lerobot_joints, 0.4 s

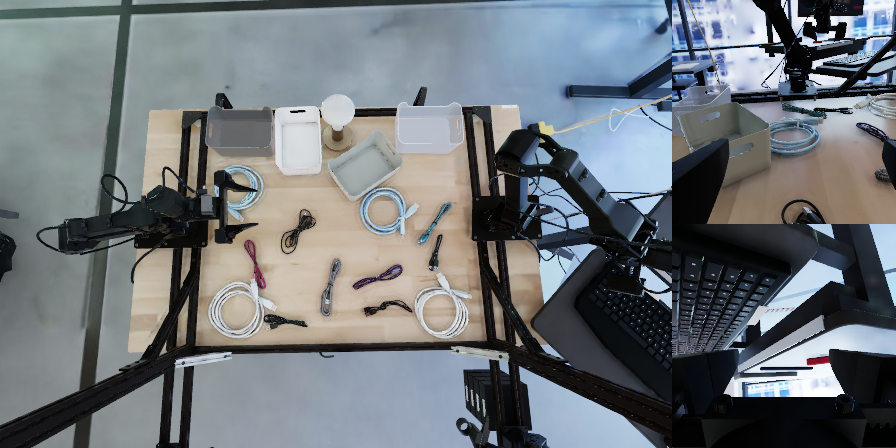R joints 142 55 37 -22 -20 -10, -141 -725 178, -19 -77 -61, 95 -30 9, 80. L joints 11 1 0 0 9 5, 17 216 186, 2 -100 -3, -100 -2 -9, 80. Camera -164 16 924, 18 -1 -98, -2 -100 0
{"right_j1.pos": 142.3, "right_j2.pos": 55.5, "right_j3.pos": 37.4, "right_j4.pos": -22.5, "right_j5.pos": -20.4, "right_j6.pos": -9.8, "right_grip.pos": 100, "left_j1.pos": 11.4, "left_j2.pos": 1.0, "left_j3.pos": 0.4, "left_j4.pos": -0.1, "left_j5.pos": 9.1, "left_j6.pos": 5.3, "left_grip.pos": 100}

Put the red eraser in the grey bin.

{"right_j1.pos": 145.4, "right_j2.pos": 58.5, "right_j3.pos": 36.4, "right_j4.pos": -14.4, "right_j5.pos": -21.8, "right_j6.pos": -10.2, "right_grip.pos": 100, "left_j1.pos": 11.4, "left_j2.pos": 1.0, "left_j3.pos": 0.4, "left_j4.pos": -0.1, "left_j5.pos": 9.1, "left_j6.pos": 5.3, "left_grip.pos": 100}
